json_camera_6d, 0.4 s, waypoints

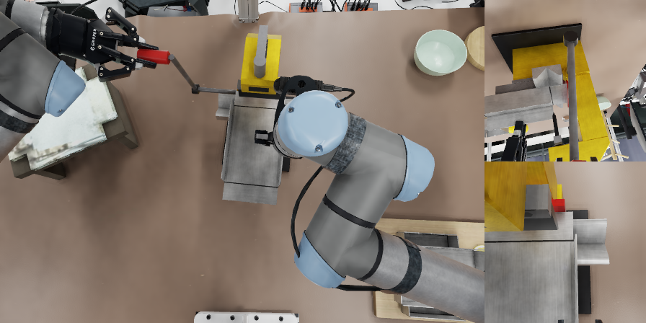R 94 -40 661, 3 2 100, 99 11 -3, 32. L -179 -205 589, 90 12 41, 10 -99 6, 28. Camera 833, -5 -23 -97
{"right": {"position": [0.094, -0.040, 0.661], "rotation": [0.107, -0.994, 0.013, 0.994, 0.107, -0.035], "gripper": 0.032}, "left": {"position": [-0.179, -0.205, 0.589], "rotation": [-0.416, 0.009, 0.909, 0.104, -0.993, 0.057], "gripper": 0.028}}

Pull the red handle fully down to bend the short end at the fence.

{"right": {"position": [0.160, -0.038, 0.616], "rotation": [0.108, -0.994, 0.014, 0.994, 0.107, -0.033], "gripper": 0.032}, "left": {"position": [-0.179, -0.205, 0.589], "rotation": [-0.416, 0.008, 0.909, 0.105, -0.993, 0.057], "gripper": 0.029}}
